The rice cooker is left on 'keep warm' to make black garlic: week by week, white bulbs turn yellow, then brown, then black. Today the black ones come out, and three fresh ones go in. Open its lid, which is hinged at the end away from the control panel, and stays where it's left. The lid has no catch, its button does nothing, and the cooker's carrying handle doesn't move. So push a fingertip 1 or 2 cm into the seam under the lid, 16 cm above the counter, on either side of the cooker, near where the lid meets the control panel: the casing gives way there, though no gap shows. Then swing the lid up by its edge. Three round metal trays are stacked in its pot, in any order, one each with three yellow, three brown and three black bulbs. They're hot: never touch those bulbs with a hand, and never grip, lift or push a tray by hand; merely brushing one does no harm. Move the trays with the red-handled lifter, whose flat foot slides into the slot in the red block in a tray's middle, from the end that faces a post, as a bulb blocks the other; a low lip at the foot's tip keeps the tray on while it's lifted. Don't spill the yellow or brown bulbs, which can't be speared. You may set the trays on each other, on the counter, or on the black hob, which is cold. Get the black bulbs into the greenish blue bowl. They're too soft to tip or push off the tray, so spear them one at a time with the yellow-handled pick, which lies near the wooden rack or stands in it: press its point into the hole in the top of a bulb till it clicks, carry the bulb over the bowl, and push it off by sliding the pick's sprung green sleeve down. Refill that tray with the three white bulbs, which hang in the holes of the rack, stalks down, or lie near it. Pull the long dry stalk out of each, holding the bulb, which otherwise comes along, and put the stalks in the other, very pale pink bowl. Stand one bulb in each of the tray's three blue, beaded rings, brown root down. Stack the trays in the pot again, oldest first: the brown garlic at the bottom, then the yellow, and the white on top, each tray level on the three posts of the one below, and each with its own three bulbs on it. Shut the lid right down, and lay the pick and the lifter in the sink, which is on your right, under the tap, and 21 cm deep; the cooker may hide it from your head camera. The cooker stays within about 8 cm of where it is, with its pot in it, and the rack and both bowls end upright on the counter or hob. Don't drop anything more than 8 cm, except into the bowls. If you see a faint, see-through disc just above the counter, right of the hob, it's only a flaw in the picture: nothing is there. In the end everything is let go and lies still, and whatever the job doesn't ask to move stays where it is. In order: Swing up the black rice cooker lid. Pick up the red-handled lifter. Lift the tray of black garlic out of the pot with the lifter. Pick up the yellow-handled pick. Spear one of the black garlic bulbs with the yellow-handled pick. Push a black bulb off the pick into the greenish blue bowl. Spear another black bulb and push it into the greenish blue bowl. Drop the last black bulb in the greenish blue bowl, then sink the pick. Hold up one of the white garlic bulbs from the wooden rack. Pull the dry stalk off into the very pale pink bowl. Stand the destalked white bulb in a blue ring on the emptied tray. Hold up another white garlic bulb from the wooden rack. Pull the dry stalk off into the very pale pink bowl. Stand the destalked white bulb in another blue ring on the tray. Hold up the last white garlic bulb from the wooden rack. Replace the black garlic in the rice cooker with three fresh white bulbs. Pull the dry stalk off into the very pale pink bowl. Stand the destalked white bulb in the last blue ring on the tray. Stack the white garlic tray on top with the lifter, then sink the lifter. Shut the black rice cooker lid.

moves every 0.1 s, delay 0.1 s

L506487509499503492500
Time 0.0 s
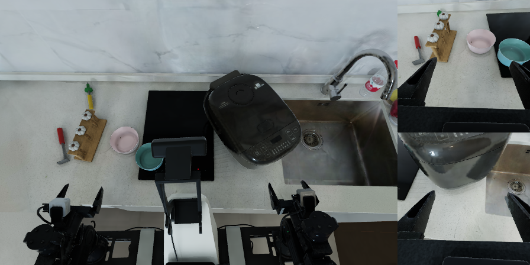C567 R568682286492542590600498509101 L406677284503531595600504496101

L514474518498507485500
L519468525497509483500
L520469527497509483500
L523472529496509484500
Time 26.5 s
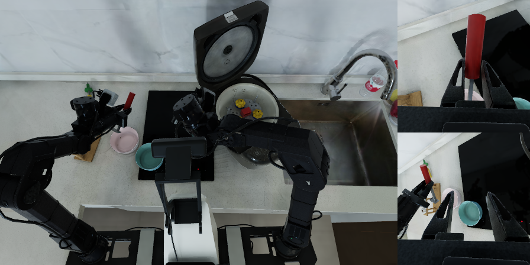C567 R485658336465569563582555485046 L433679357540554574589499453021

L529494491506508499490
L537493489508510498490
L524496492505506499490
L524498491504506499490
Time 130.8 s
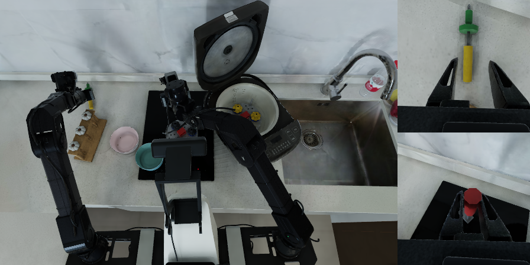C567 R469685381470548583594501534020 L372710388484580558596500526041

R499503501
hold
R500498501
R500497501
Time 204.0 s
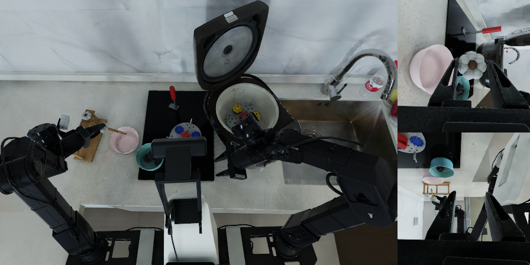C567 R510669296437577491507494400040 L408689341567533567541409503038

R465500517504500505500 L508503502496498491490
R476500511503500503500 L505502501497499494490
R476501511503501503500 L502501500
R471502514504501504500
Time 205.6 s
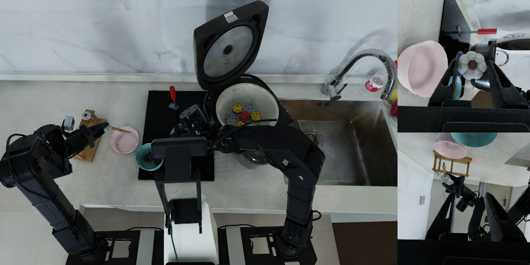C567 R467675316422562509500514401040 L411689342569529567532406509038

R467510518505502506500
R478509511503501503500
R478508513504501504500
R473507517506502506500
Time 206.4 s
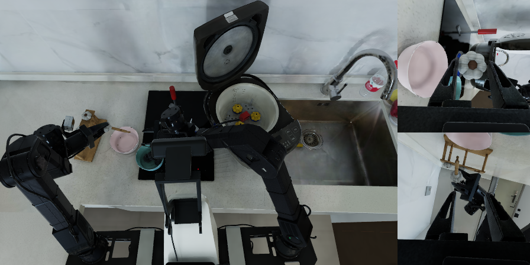C567 R447682326415549519493524403040 L411689342569529567532406509038

R474513522506503506500
R481513515504501503500
R484509514504501504500
R486506515505502505500
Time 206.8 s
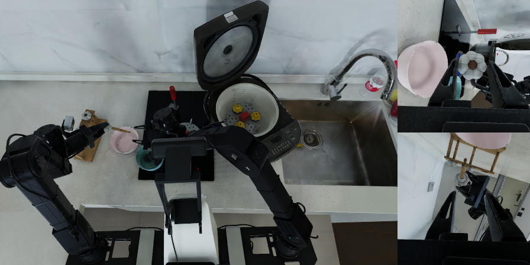C567 R437686331412542523488529405040 L411689342569529567532406509038

R488506514504502504500
R490508510503501502500
R492505510503501502500
R494503509503501502500
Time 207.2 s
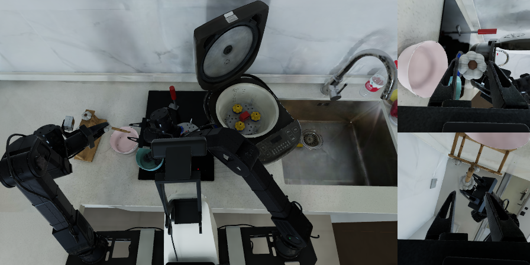C567 R432688335411537527485532406040 L411689342569529567532406509038

R496503508
R496503508502501501500
R496502508
R496503508502501502500
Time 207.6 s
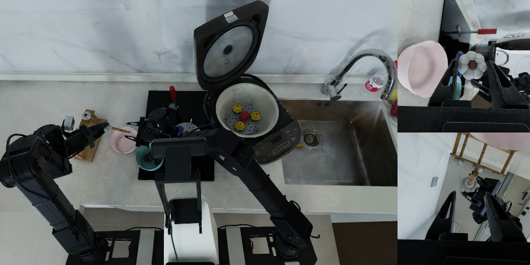C567 R429689337410534528484534407040 L411689342569529567532406509038

R498502506
R500502505
R501500504
R502499504
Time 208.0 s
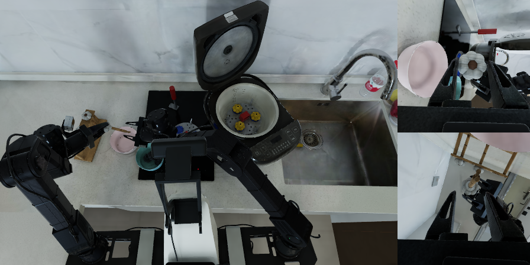C567 R428690337410533529483534408040 L411689342569529567532406509038

R502500503
R502500503
R502499503
R501499502
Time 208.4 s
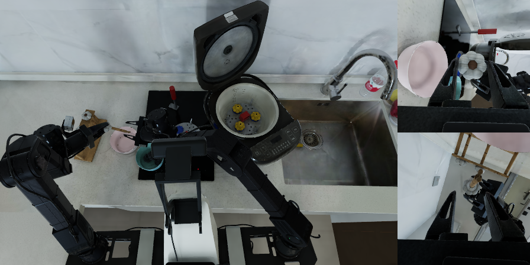C567 R428690338410533529482535408040 L411689342569529567532406509038

hold
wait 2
R487503503500500500495 L501496503
R474507505499500500495 L503492506501500500490
R471511505499500500492 L502493505
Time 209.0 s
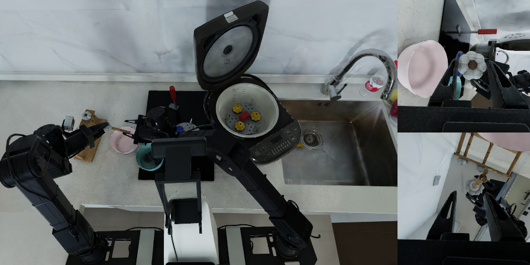C567 R426689340410532530482535408037 L411689342568529567531405509038

R473512502499499500494 L502496502
R484505501
R493500500500500501469
R497499498500500501469
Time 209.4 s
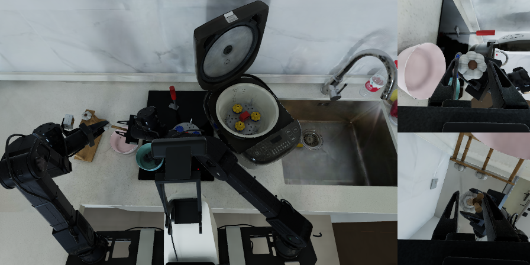C567 R418694341410533529483535408024 L411688343568529567531405509038

R498498497500500500483
R498499497500500500491
R498499497499500500491
R498499497499499500491
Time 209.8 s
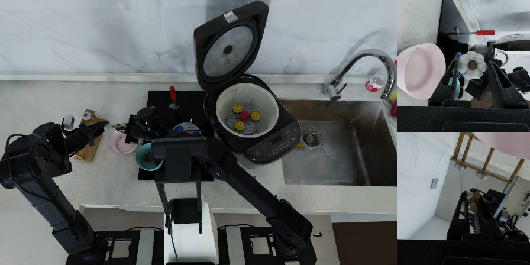C567 R418693342410533529483535408009 L411688343568529567531405509038

R498499497 L494497499501498504490
R499499498 L488496498502496507490
L488496498502496506490
L487497500501497503490
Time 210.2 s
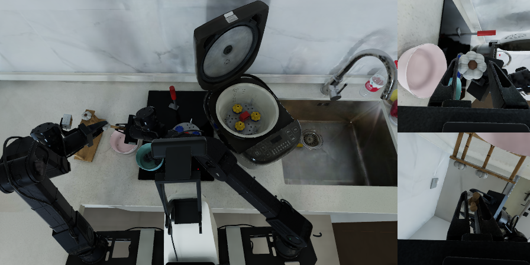C567 R418692341410532529483535408009 L411687342567531568535407507038

R502503502 L485498502500497502490
R502503502 L484497503500497502490
R501501502 L485497503
L490497501
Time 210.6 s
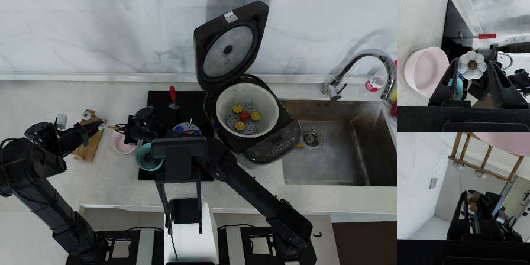C567 R418693340410533529483534408009 L406686343564532570537408508038

L491497500
L491497500
L494498500
L496500500
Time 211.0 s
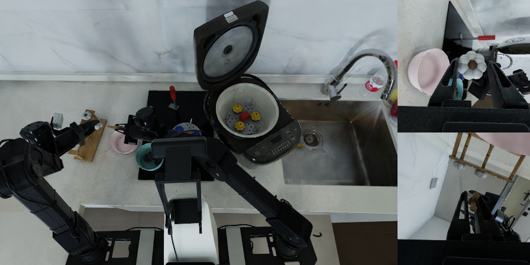C567 R418692341410532529483535408009 L404685343564532570537408508038

L497500500
L498500500
L498500500
L498500500
L498500500
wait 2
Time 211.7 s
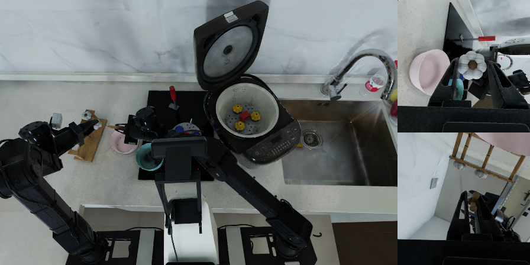C567 R418693341410532529483535408009 L403685343564532570538408509038

hold
hold
R500500500500500500540
R500500500500500500540
R500500500500500500534
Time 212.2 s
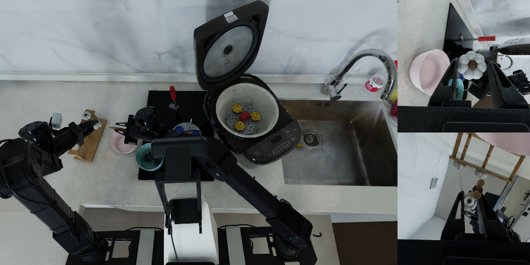C567 R418693341410532529483535408027 L403685343564532570538408508038

R500500500500500500514
hold
hold
hold
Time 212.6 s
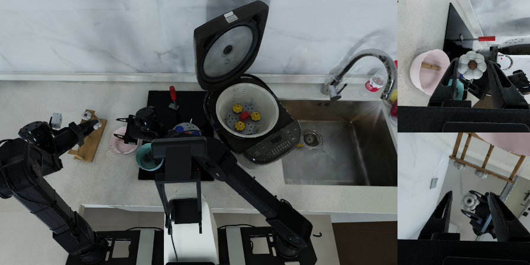C567 R418693341410532529483535408051 L403685343564532570538408508038

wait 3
L513508500500501497490
L524515500499501496490
L526519498497502495490
L524518497496502496490
L521515498498501497490
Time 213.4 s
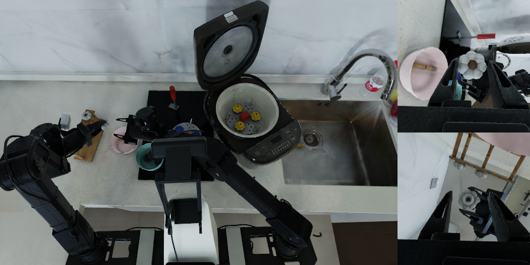C567 R418693341410532529483535408051 L410688344565530570534406508038

L520513497498502496490
L516512497498502497490
L511509498
L510505497
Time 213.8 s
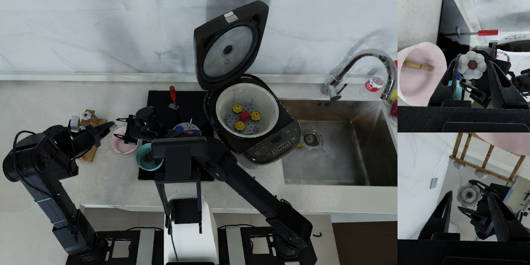C567 R418693341410532529483535408051 L416691344567528568532405507038

L510503497
L511501496
L510501496
L510500496
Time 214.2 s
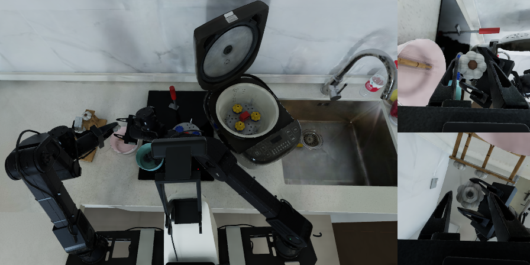C567 R418693341410532529483535408051 L419692343567528568531405508038

L510499496
R500500500500500500460 L507499497
R500500500500500500460 L504500498
R500500499500500500461 L502500499
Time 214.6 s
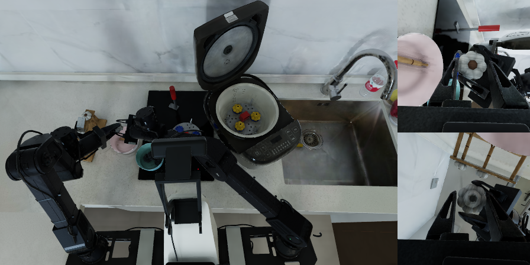C567 R418693341410532529483535408039 L421692343568528568531405508038

R500500499500500500462 L502500499
R500500499500500500462 L502500499
L502500499
L502500499
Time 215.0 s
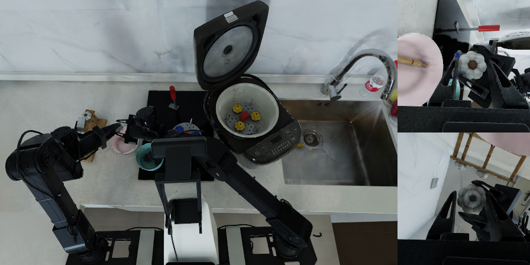C567 R418693341410532529482535408039 L421692343568528568531405508038

hold
hold
hold
L501500499500500499518
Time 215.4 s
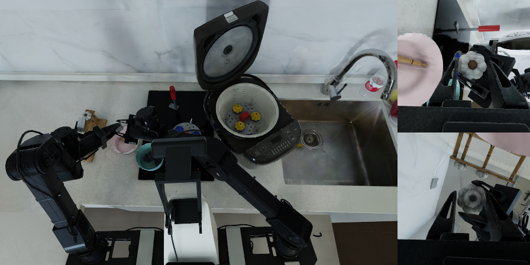C567 R418693341410532529483534408039 L421692342567529568531405509038

L500500500500500499518
L500501500500500500515
L499502500
hold
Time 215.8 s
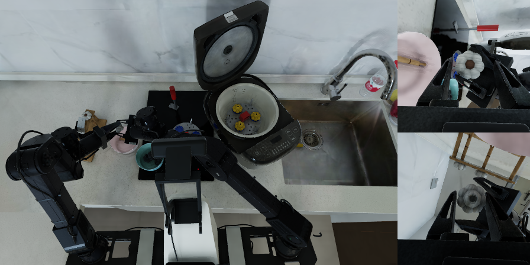C567 R418693341410533529483534408039 L422691342568528568530405508055

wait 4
R508499500503498498490 L487497492501501503500
R517498500505497496490 L474494485502501507500
R519496501504497496490 L471491486502499507500
R519496506508496493490 L475492491502499511500
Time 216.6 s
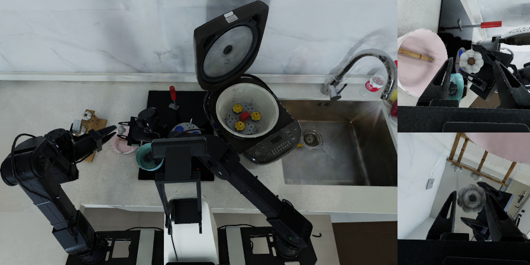C567 R421694339410535527487538408039 L417691338568531567536407507055

R519500507511493490490 L476495495503501516500
R519503506511492488490 L476492500504501517500
R519503507511492488490 L476493502505500517500
R518502507511492488490 L478494502505501518500
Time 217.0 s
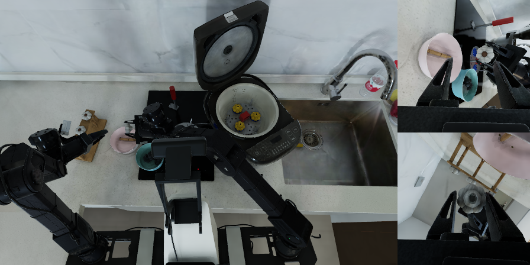C567 R427695341413543524503553415039 L408691335561543566555417503055

R518501507511492488490 L478495502504501518500
R518500508511492488490 L479494502504501518500
R518500508511492489490 L478494502504501518500
R518500508512492489490 L479494501504501518500
